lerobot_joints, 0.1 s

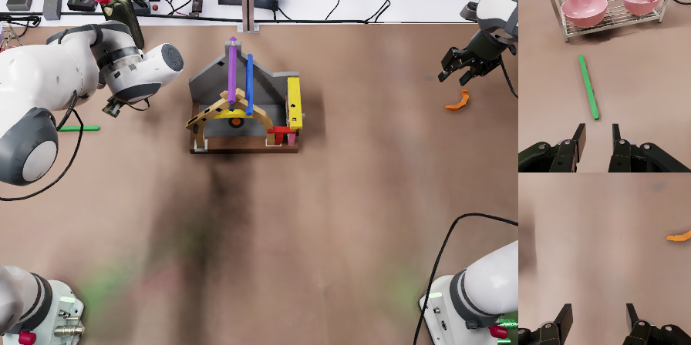R joints 18 0 -24 -122 15 119 -16, 532 -532 259, -1 24 -97, 3 -97 -24, 61. L joints -47 24 20 -116 39 120 -127, 549 414 126, 15 67 -73, 96 -27 -5, 32. Camera -188 0 1147, 45 -2 -89, -1 -100 1
{"right_j1.pos": 17.7, "right_j2.pos": -0.4, "right_j3.pos": -24.2, "right_j4.pos": -121.8, "right_j5.pos": 15.4, "right_j6.pos": 119.0, "right_j7.pos": -15.7, "right_grip.pos": 69, "left_j1.pos": -46.9, "left_j2.pos": 24.3, "left_j3.pos": 19.9, "left_j4.pos": -115.9, "left_j5.pos": 39.2, "left_j6.pos": 119.5, "left_j7.pos": -126.6, "left_grip.pos": 36}

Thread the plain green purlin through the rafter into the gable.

{"right_j1.pos": 17.8, "right_j2.pos": -0.4, "right_j3.pos": -24.2, "right_j4.pos": -121.5, "right_j5.pos": 15.4, "right_j6.pos": 118.7, "right_j7.pos": -15.4, "right_grip.pos": 69, "left_j1.pos": -48.3, "left_j2.pos": 34.8, "left_j3.pos": 21.1, "left_j4.pos": -108.3, "left_j5.pos": 38.7, "left_j6.pos": 110.9, "left_j7.pos": -135.6, "left_grip.pos": 36}
